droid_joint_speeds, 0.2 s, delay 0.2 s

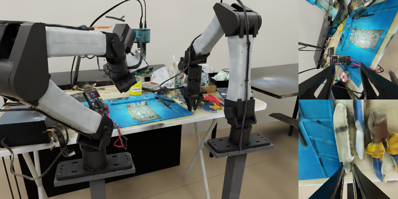R joints 7 99 57 -44 1 3, 295 -200 16, 7 -1 -100, 6 -100 2, 22. L joints -41 43 37 -36 -22 37, 229 117 175, 76 -16 -63, -62 -45 -64, 59. Camera -534 215 390, 91 -24 -34, -26 -97 0

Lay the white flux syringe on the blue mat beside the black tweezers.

[0.00, 0.01, 0.00, 0.00, 0.00, 0.00, 0.88, 0.00, 0.00, 0.00, 0.00, 0.00, 0.00, 0.39]
